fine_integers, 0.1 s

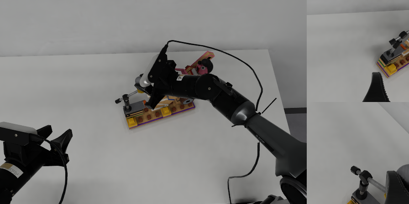R 356 11 247, 43 72 -54, 88 -48 7, 26. L 203 214 289, 77 -36 -52, -32 -93 17, 50. Camera 5 1 853, 43 -3 -90, -6 -100 1
35648,1079,24650,-20691,-12785,-11748,2598,20321,21353,28884,24872,-2935,13282,5025

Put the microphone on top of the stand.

35746,675,23597,-20889,-12812,-11624,1475,20600,21331,29166,24767,-2842,13479,5044
